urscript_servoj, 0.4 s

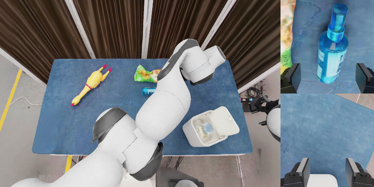R joints 12 -31 -49 -148 -32 127 10, 331 -514 253, 4 -8 -100, -93 -37 0, 40. L joints -52 66 16 -47 9 86 -4, 546 -156 94, -5 57 -82, -100 -9 0, 60. Camera 182 -20 854, 38 0 -93, 1 -100 1
servoj([0.2083, -0.5347, -0.8474, -2.5825, -0.5623, 2.2083, 0.1679]) # right
rq_move(135) # right
servoj([-0.9149, 1.1512, 0.2741, -0.8278, 0.1509, 1.4947, -0.0654]) # left
rq_move(76) # left

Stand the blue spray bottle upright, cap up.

servoj([-0.9362, 1.0329, 0.2659, -1.1361, 0.1973, 1.7051, -0.0548]) # left
rq_move(20) # left
